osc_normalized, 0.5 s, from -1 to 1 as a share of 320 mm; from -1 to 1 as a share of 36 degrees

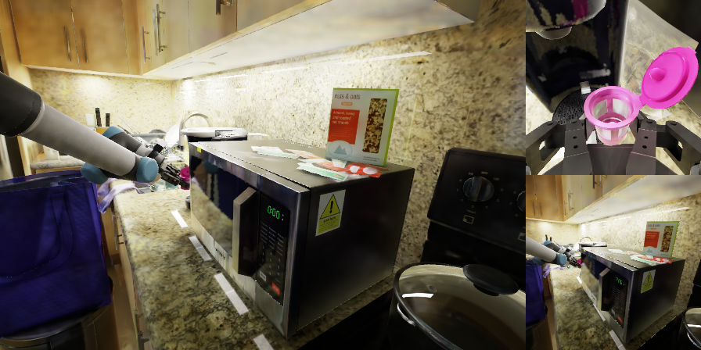R 790 351 115, 67 -47 -58, -58 -81 -2, 36. Camera 325 -457 403, 71 65 -27, 69 -73 5

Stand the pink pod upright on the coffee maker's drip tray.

[0.171, 0.026, -0.126, -0.101, -0.141, 0.160, 1.00]
